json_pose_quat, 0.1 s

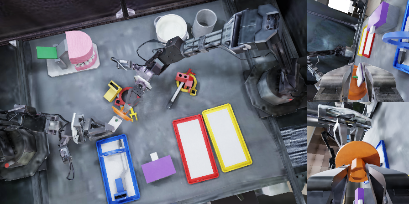R 33 72 102, -64 76 -12, 21 2 -98, 22. L -27 131 112, -32 -94 -15, -23 23 -95, 13. Camera -159 20 887, 24 -5 -97, -23 -97 -1
{"right": {"position": [0.033, 0.072, 0.102], "rotation": [0.640, -0.680, -0.316, 0.170], "gripper": 0.022}, "left": {"position": [-0.027, 0.131, 0.112], "rotation": [0.200, -0.014, -0.757, 0.622], "gripper": 0.013}}

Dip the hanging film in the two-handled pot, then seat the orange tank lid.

{"right": {"rotation": [0.640, -0.680, -0.315, 0.171], "gripper": 0.000}, "left": {"position": [-0.021, 0.149, 0.114], "rotation": [0.202, -0.013, -0.757, 0.621], "gripper": 0.014}}
